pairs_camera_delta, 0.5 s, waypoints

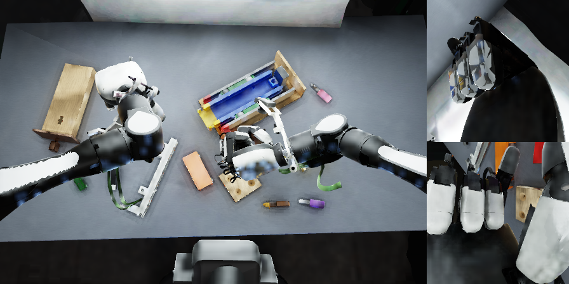R 46 -9 837, -29 -13 95, 82 -54 18, 30, tips 38 100 69, 40 45 76, 25 72 4, 39 72 -9, 55 69 -26. L -158 -83 800, 46 -1 89, -50 -83 25, 74, tips 24 -120 73, 30 -23 76, 17 -69 6, 32 -69 -7, 46 -70 -20. Camera 867, -2 -29 -96

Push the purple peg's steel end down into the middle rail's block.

R: position x=+151 y=+106 z=-25 rotation rx=+6.0 ry=-4.1 rz=-27.4 grip=+7 thumb thumb_x=+0 thumb_y=+0 thumb_z=+0 index index_x=+0 index_y=+0 index_z=+0 | L: position x=-3 y=-1 z=+0 rotation rx=+0.0 ry=-0.1 rz=-0.4 grip=+5 thumb thumb_x=+0 thumb_y=+1 thumb_z=+0 index index_x=+0 index_y=+0 index_z=+0
